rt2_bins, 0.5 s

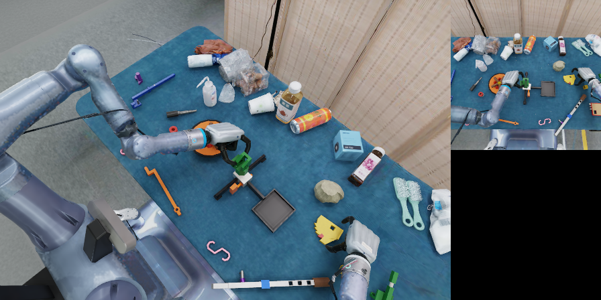R 517 -355 35, -5 46 -89, 99 13 1, 88, tips -12 80 136, -21 152 144, -24 79 88, -41 80 79, -57 82 66. L 451 1 128, -1 -71 -71, 100 -1 0, 36, tips 1 95 124, 19 125 150, 19 78 80, 37 82 73, 54 83 64. Camera 181 -221 850, 32 34 -89, 73 -68 0

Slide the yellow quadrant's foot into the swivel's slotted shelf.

0 128 128 128 128 128 128 0 128 128 128 128 128 128 128 128 128 128 128 128 128 128 128 129 129 125 128 128 130 255 128 128 128 128 128 128 128 128 128 128 128 128 128 128 128
